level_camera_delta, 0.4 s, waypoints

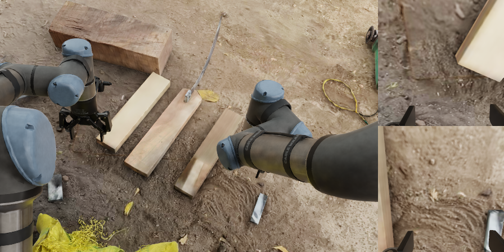R 235 1085 542, -5 97 -23, 89 -6 -44, 88. L -239 1078 629, 0 95 -31, 100 -2 -7, 87. Camera 1160, 6 84 54, 100 -7 0

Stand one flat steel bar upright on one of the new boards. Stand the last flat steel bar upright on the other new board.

R562498431462496518499 L414493392456465512501
